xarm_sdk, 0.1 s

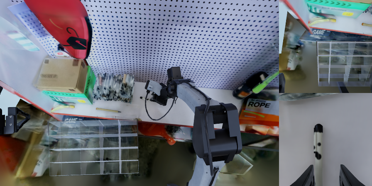R 452 -119 30, 24 54 -81, 94 -34 5, 32. L 266 358 297, 45 -1 -89, 0 -100 1, 98. Camera 108 -30 706, 48 -2 -88, -5 -100 0
right.set_servo_cartesian([451.8, -118.7, 29.5, 176.4, -35.8, 72.2])
right.set_gripper_position(277)
left.set_servo_cartesian([266.0, 358.2, 297.2, 179.1, -26.5, 0.6])
left.set_gripper_position(850)

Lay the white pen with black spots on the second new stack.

right.set_servo_cartesian([442.8, -118.8, 16.6, 180.3, -32.8, 70.4])
left.set_servo_cartesian([266.0, 358.1, 297.3, 179.1, -26.6, 0.6])
